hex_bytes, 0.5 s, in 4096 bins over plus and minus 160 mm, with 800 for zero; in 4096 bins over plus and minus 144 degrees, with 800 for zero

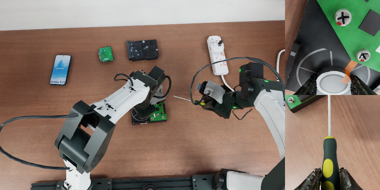R 236 678 223, -46 87 16, 41 5 91, 19. L -11 754 223, -4 100 -4, 53 -1 -84, 38. Camera 788, -1 93 36, 100 1 0

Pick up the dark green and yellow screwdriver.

8CD75F76B7C87CD864FFF7E68037007F18007F16F3
